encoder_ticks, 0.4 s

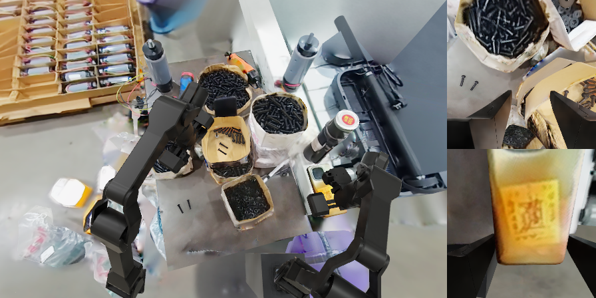R joints -35 87 64 -68 0 -45, 205 -372 99, -2 1 -100, 18 -98 -2, 74. L joints -26 116 116 -83 0 -82, 367 52 172, 9 -4 -99, 83 -56 10, 43. Camera 76 -38 858, 39 -1 -92, -1 -100 0
1654,3040,2773,1275,2050,1538,74,1754,3371,3363,1099,2049,1119,43

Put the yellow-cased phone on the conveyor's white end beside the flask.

1642,3062,2752,1318,2050,1527,73,1754,3371,3363,1099,2049,1119,43
